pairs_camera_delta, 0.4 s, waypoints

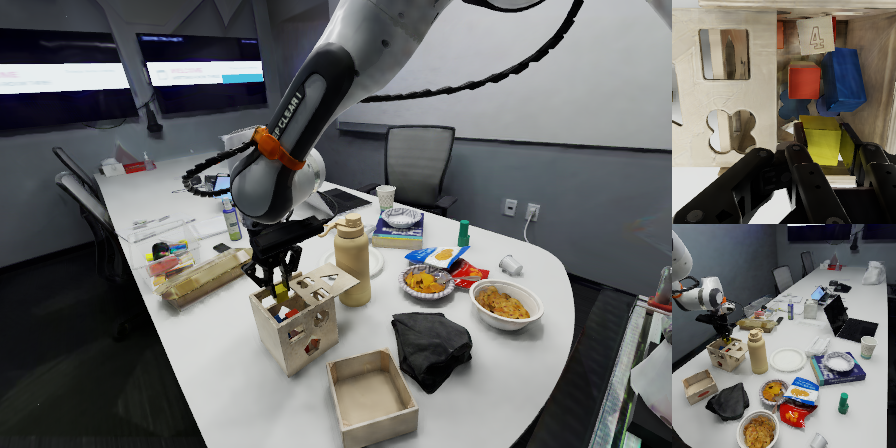R -127 147 641, 10 91 41, -78 32 -53, 30. Camera 542, -9 -90 -42

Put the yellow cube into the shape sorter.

position x=-5 y=+35 z=+21 rotation rx=+0.6 ry=+0.0 rz=+0.4 grip=-29
